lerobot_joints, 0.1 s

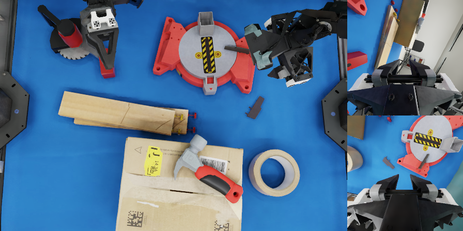R joints -30 -15 47 8 47 -43, 108 -221 104, 0 17 -99, 95 29 5, 36. L joints 47 21 22 -57 96 39, 87 148 153, -90 -27 -33, -25 -31 92, 29. Camera -178 7 784, 23 0 -97, 2 -100 1
{"right_j1.pos": -29.7, "right_j2.pos": -15.0, "right_j3.pos": 46.5, "right_j4.pos": 8.0, "right_j5.pos": 46.8, "right_j6.pos": -43.4, "right_grip.pos": 53, "left_j1.pos": 47.1, "left_j2.pos": 21.4, "left_j3.pos": 22.0, "left_j4.pos": -57.1, "left_j5.pos": 96.1, "left_j6.pos": 38.9, "left_grip.pos": 43}

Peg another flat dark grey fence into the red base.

{"right_j1.pos": -25.1, "right_j2.pos": -14.3, "right_j3.pos": 48.9, "right_j4.pos": 6.4, "right_j5.pos": 46.6, "right_j6.pos": -48.7, "right_grip.pos": 54, "left_j1.pos": 47.1, "left_j2.pos": 21.4, "left_j3.pos": 22.0, "left_j4.pos": -57.1, "left_j5.pos": 96.1, "left_j6.pos": 38.9, "left_grip.pos": 44}
